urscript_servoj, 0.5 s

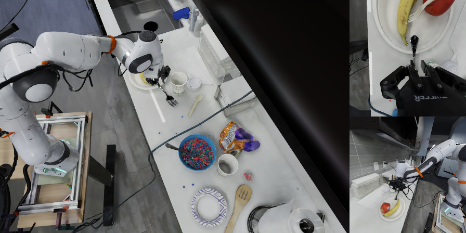R joints 35 15 -2 -117 -2 138 94, 518 331 75, 8 3 -100, 87 49 8, 29. Camera 553 -354 1067, 2 44 -90, 100 -7 -1
servoj([0.6073, 0.2694, -0.0344, -2.0400, -0.0389, 2.4077, 1.6493])
rq_move(172)

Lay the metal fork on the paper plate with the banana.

servoj([0.7510, 0.3399, -0.1364, -2.0756, -0.4324, 2.5011, 1.9599])
rq_move(173)
